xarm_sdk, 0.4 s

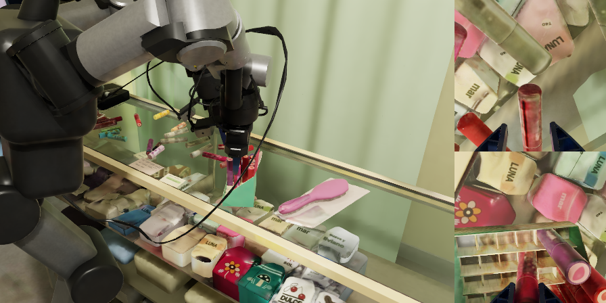R 371 -231 83, 6 19 -98, 65 74 19, 16. L 479 1 38, 19 -10 -98, 45 89 0, 29. Camera -156 -1016 648, 47 74 -48, 84 -54 -1
right.set_servo_cartesian([370.8, -230.7, 82.9, 169.3, -4.4, 139.8])
right.set_gripper_position(132)
left.set_servo_cartesian([479.2, 0.6, 38.0, -179.9, 12.6, 153.0])
left.set_gripper_position(242)

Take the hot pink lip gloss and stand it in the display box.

right.set_servo_cartesian([375.9, -222.1, 82.5, 174.4, -2.9, 139.8])
right.set_gripper_position(0)
left.set_servo_cartesian([480.4, 1.7, 28.5, -180.0, 12.6, 153.0])
left.set_gripper_position(245)
